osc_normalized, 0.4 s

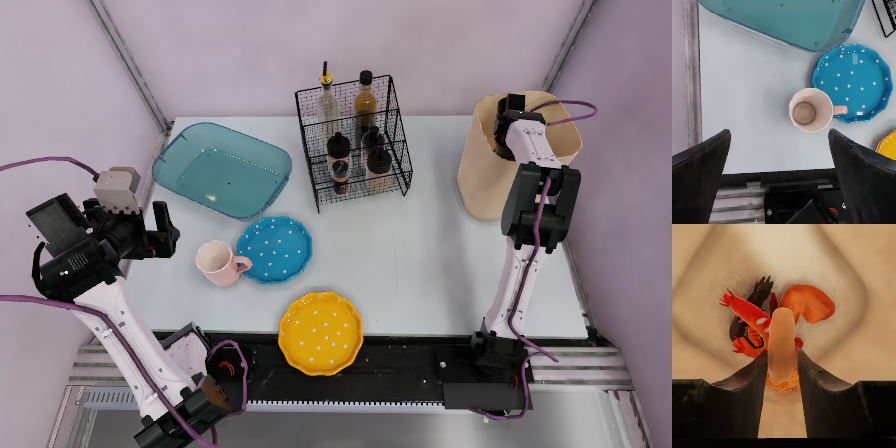R 451 -408 67, 23 -30 -93, -65 -76 9, 25. L 186 354 290, 81 -7 -58, -8 -100 1, 86. Camera -198 -23 943, 52 4 -86, 1 -100 -4

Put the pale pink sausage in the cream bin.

[-0.001, 0.003, 0.001, -0.001, -0.002, -0.006, 1.00, 0.000, 0.000, 0.000, 0.000, 0.000, 0.000, -1.00]
